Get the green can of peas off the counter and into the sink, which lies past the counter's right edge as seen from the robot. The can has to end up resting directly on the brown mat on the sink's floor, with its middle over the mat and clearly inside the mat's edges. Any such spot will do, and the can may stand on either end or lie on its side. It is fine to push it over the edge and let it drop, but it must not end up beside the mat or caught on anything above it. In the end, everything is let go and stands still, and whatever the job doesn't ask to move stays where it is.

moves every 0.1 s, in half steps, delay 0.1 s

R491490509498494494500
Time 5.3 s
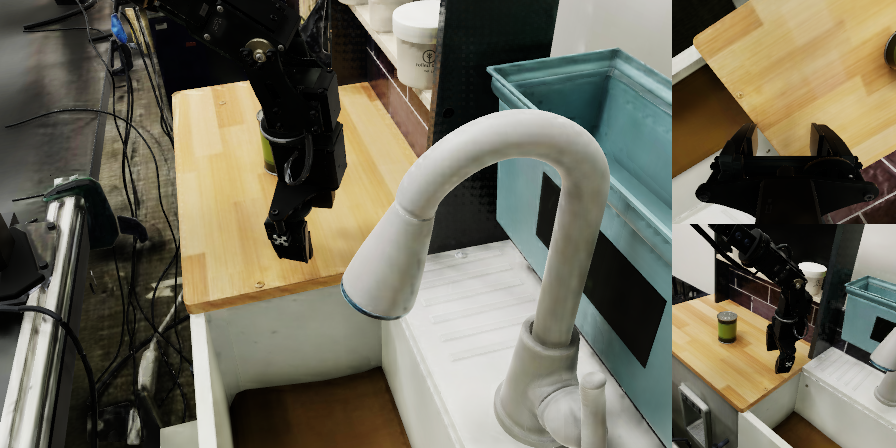C538 R490577348505598517528482594048

R475486520494488492500
R469476532491482484500
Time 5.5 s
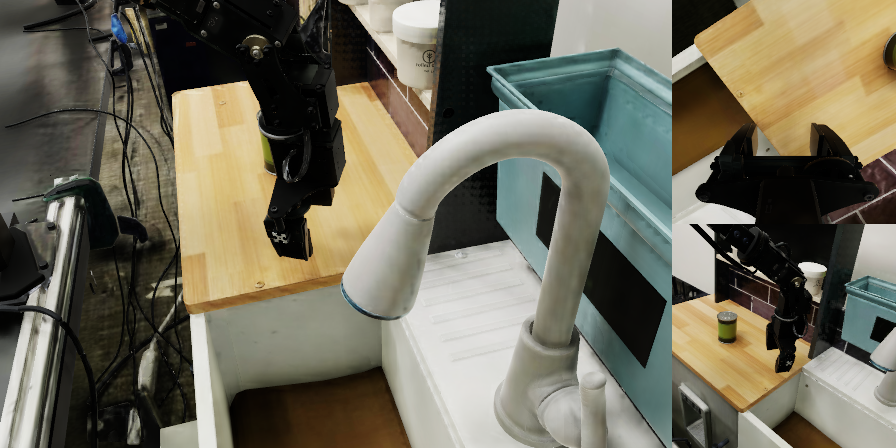C538 R489576348507598516526483595048

R462472544489474478500
R461474549489470478500
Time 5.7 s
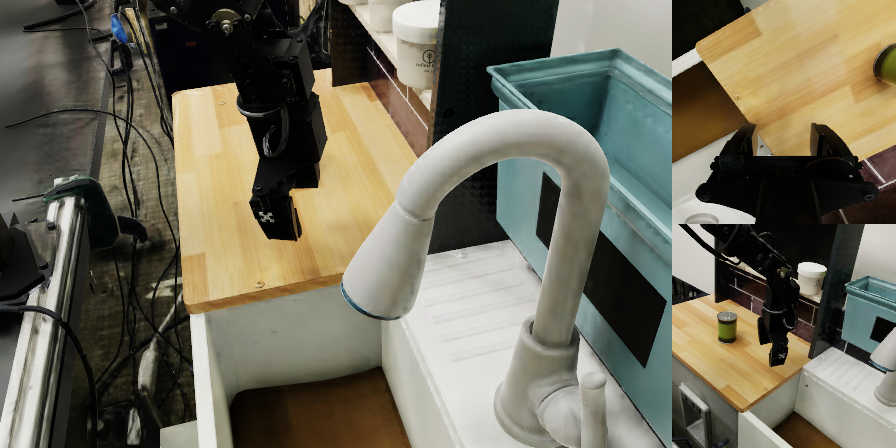C538 R486573351513598514519484597048

R462478551491470477500
R466484553492468479500
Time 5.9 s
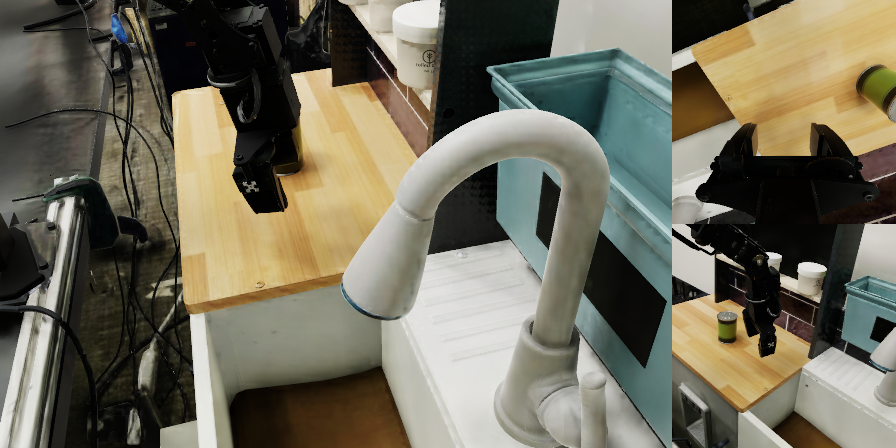C538 R483569357523597512505487599048

R468488552493468480500
R474494553493468480500
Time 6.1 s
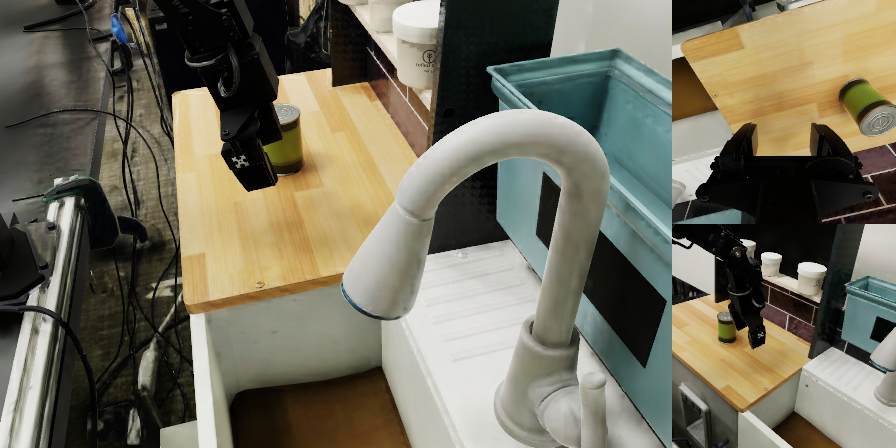C538 R481568361528595512497489599048

R475496554493468480500
R479500557495466479500
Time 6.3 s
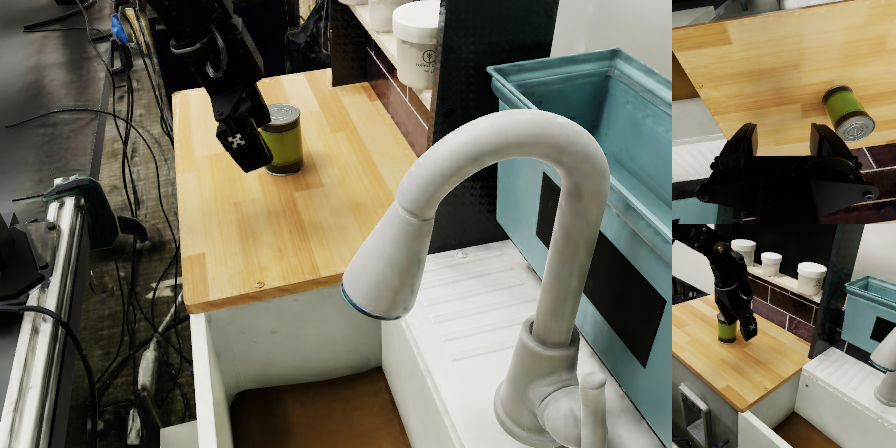C538 R479566366534593513485492599048

R480506555496468481500
R484508536498480490500
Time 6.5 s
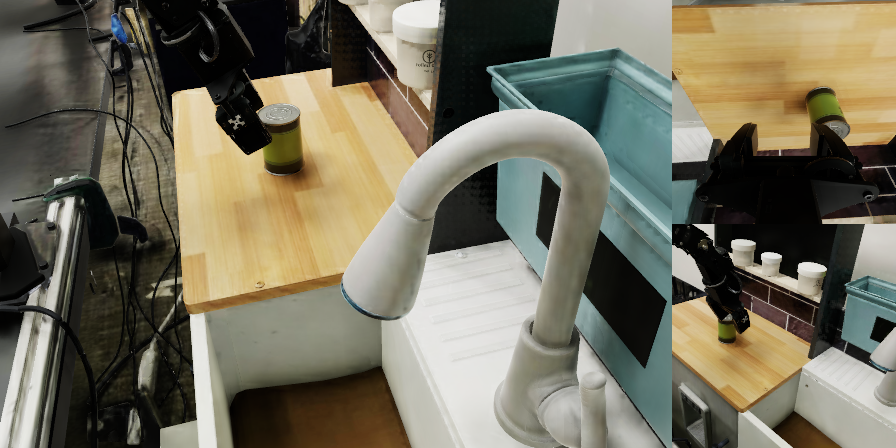C538 R478566371540590515474495596048

R489510530498484494500
R494512529499484491500
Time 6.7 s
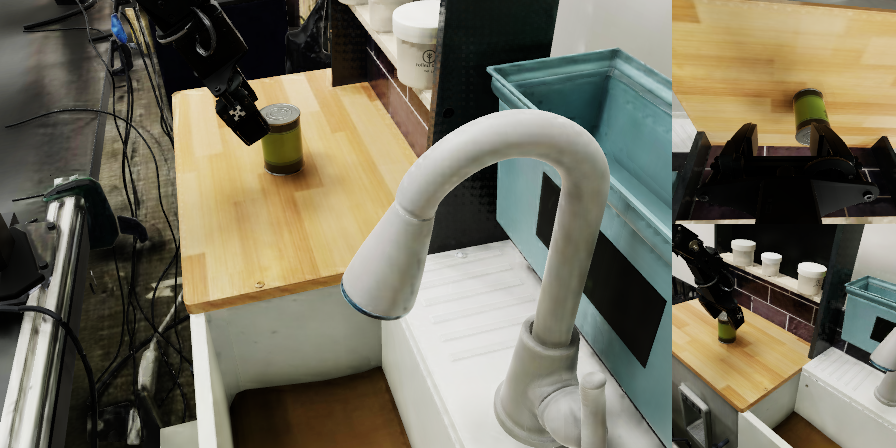C538 R478566374543589517468497595048

R491514529499484491500
R489514520498490497500
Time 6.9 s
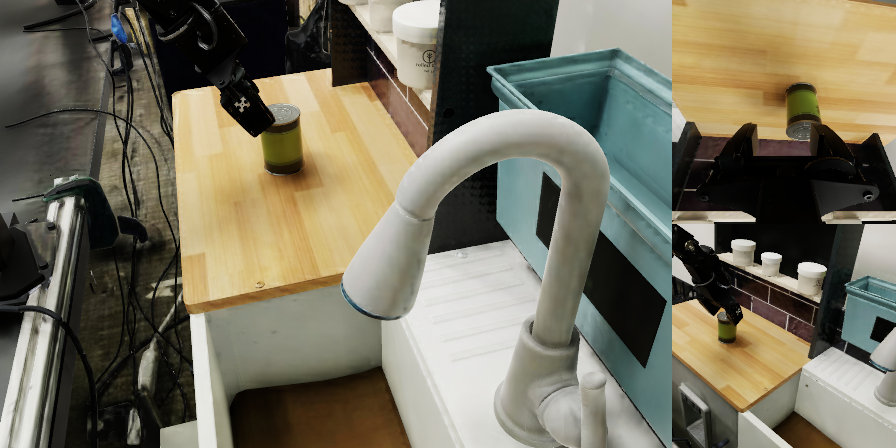C538 R478566377547586520463498593048

R490514514498492501500
R493516515500494503500
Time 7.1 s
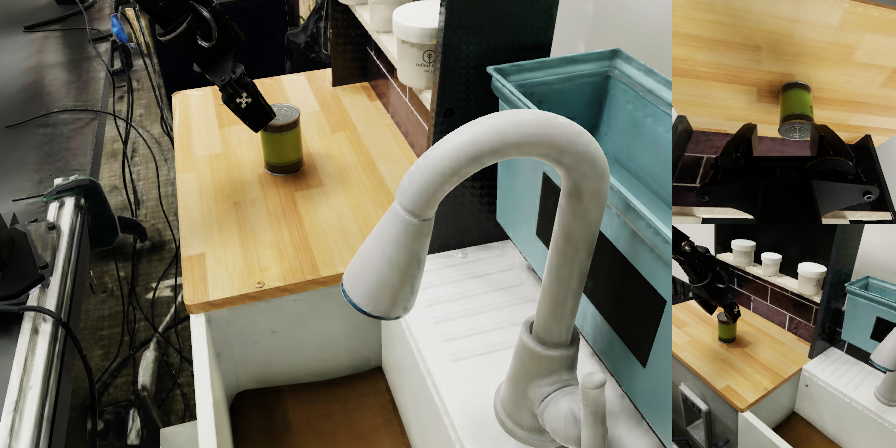C538 R478566379548585521460500591048

R495518513
R496516515500494503500
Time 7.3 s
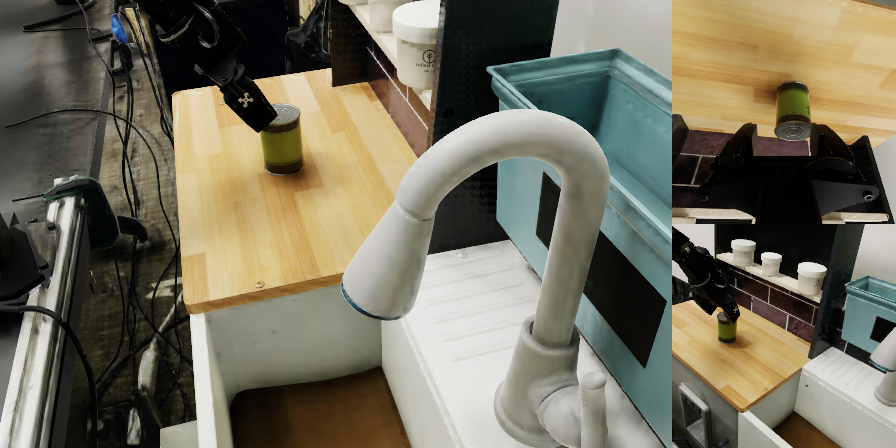C538 R478567380547585522458500591048

R497514517500494503500
R496514515
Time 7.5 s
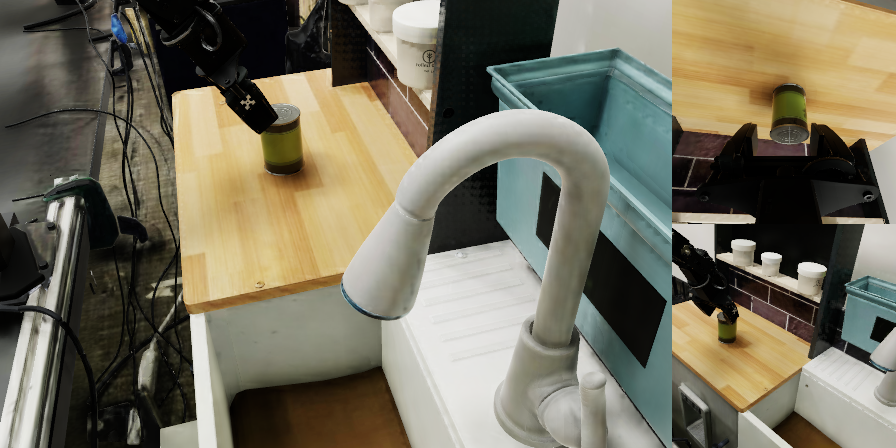C538 R477568381546586522456501590048

R494510509
R493508505
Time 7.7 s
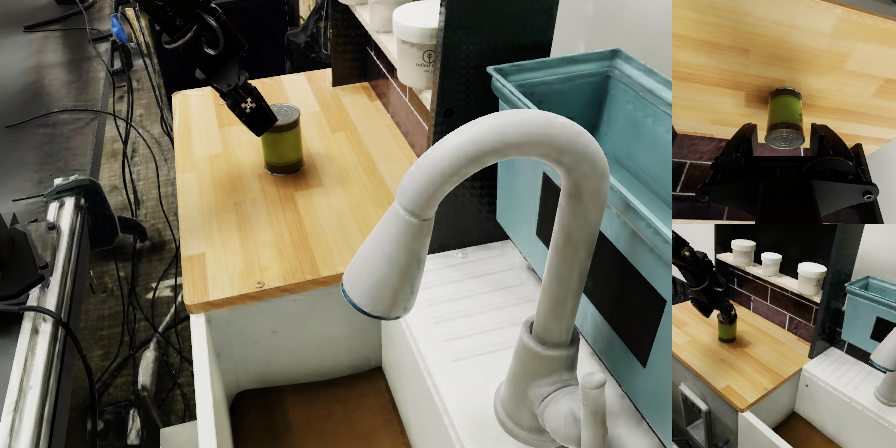C538 R477569382545586522455501589048

R497508502
R496508501
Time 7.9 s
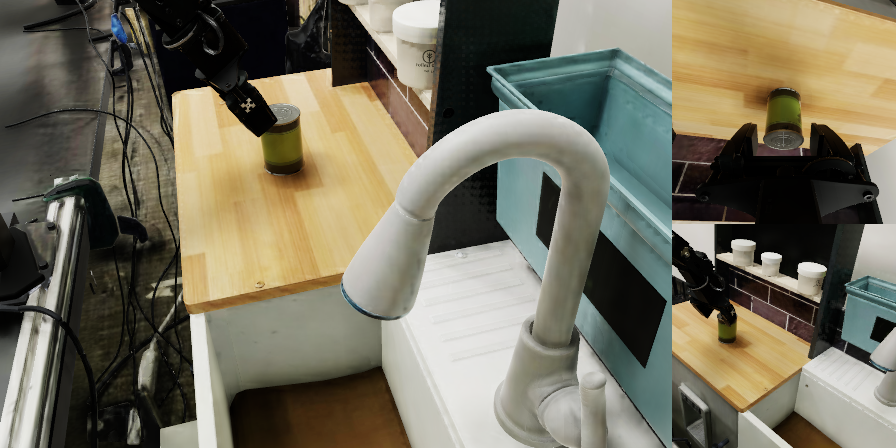C538 R477569382545586522455500589048

R494508502
R495508503
R497504502
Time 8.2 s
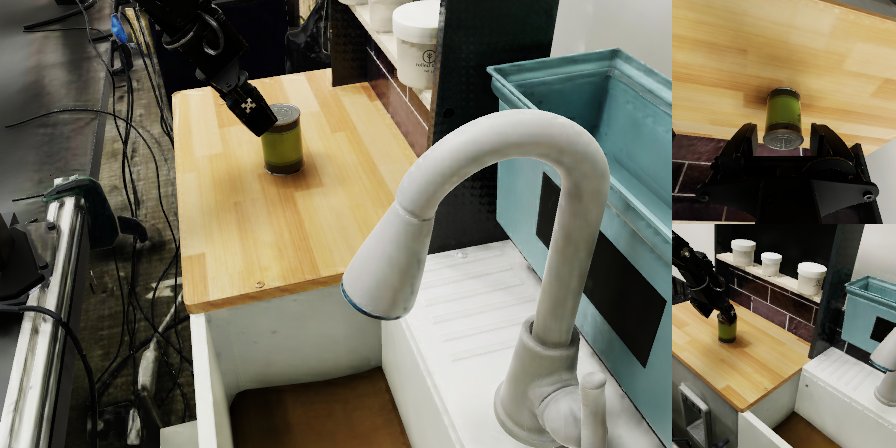C538 R477569382545586522455500589048

R498504501
hold
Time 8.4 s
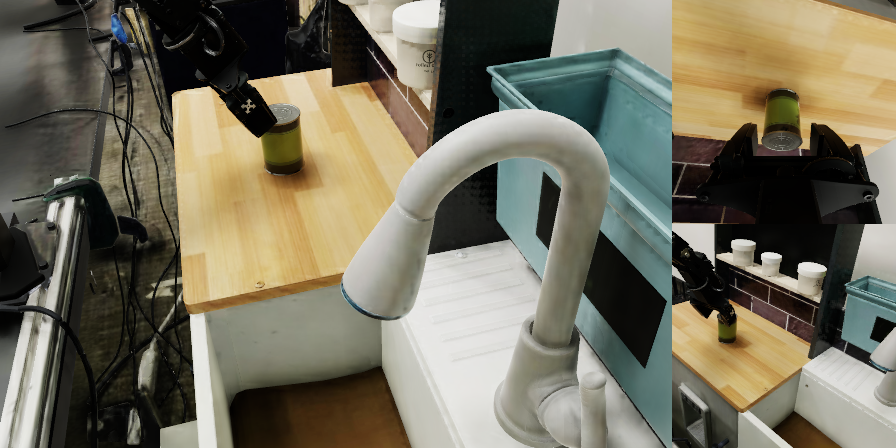C538 R477569382545587522455500589048

hold
hold
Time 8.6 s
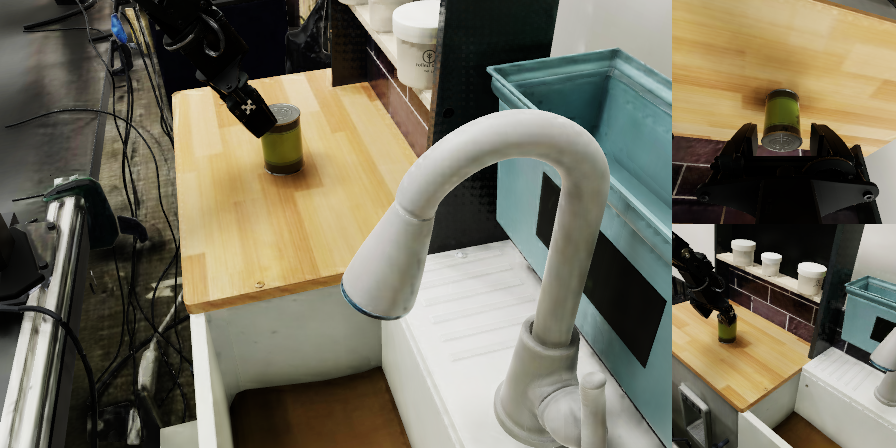C538 R477570383545587522455500589048

hold
R509508499
R519516499500502500500
R517516496
